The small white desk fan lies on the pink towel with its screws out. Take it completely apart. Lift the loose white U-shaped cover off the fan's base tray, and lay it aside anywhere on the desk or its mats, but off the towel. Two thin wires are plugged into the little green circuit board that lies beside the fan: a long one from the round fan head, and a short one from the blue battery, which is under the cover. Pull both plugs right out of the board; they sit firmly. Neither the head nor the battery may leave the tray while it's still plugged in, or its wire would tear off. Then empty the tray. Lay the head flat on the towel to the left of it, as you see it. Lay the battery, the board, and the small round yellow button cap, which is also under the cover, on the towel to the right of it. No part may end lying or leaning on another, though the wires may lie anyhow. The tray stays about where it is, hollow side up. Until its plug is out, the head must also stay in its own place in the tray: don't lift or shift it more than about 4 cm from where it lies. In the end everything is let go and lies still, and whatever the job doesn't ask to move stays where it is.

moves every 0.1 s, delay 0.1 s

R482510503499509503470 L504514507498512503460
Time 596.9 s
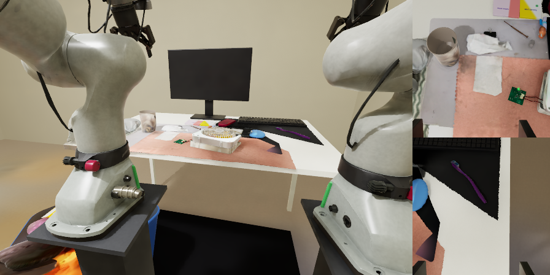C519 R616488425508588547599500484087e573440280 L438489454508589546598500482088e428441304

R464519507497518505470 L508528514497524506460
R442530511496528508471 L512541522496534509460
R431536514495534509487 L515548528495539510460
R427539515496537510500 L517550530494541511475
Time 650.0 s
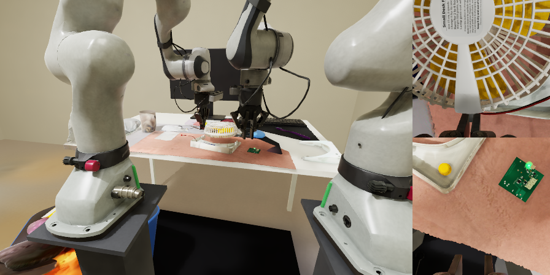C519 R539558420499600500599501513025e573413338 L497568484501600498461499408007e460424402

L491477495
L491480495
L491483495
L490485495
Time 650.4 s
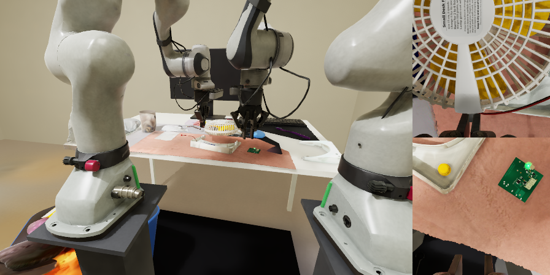C519 R539558420499600500599501513025e573413338 L497565484501600498461499408007e459423401

L490485495
L492486495
L495489494
L497494493
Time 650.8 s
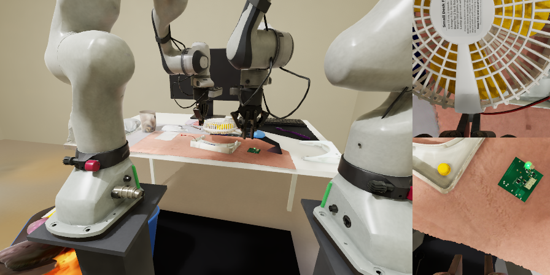C519 R540558420499600500599501513025e573413338 L495562484500600499461499408007e458422399

L499499495
L500502497
L501503501
L501503503
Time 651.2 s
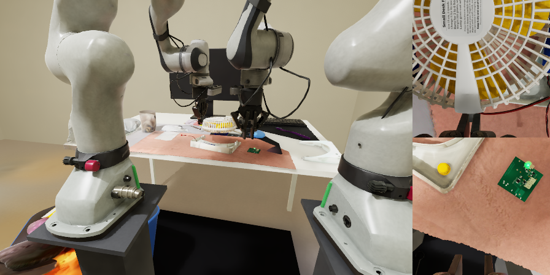C519 R540558420499600500599501513025e573413338 L495561482499600499461499408007e456421397

L501502504
L501502505
L501502504
L502502504
L502502504
L501502504
L501502503
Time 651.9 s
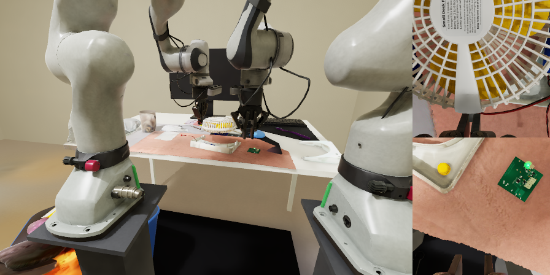C519 R540558420499600500599501513025e573413338 L495561482500600499461499408007e456421397

L501502503
L501502502
L501501502
L501500502
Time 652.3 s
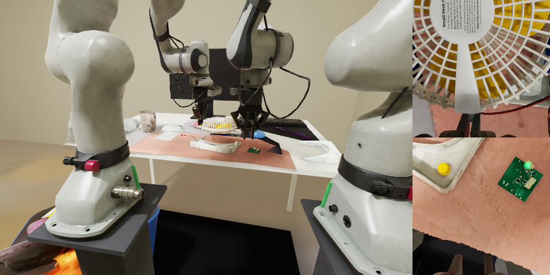C519 R540558420499600500599501513025e573413338 L495562482500600499461499408007e456421397

L501499502
hold
hold
hold
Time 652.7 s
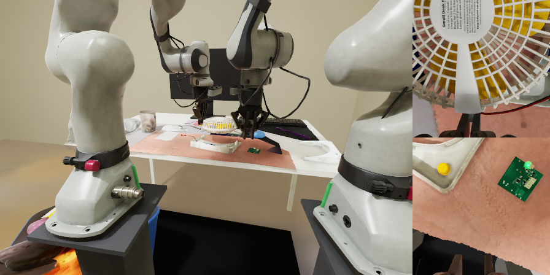C519 R540558420499600500599501513025e573413338 L495562483500600500461500408007e457421398

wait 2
L482500495
L464501492500501500494
L445501487500503500494
L433499483500504499494
L429495479501505498494
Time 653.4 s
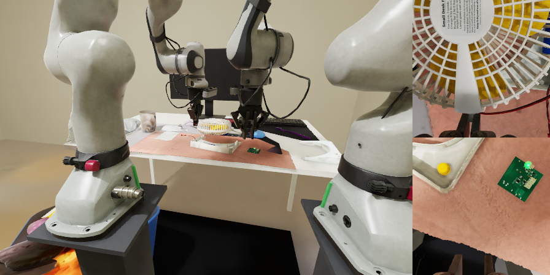C519 R540558420499600500599501513025e573413338 L486563483498600499461498408007e455421398

L430492476501505498494
L433490474501506497494
L436491474501506497494
L437492474502506497494
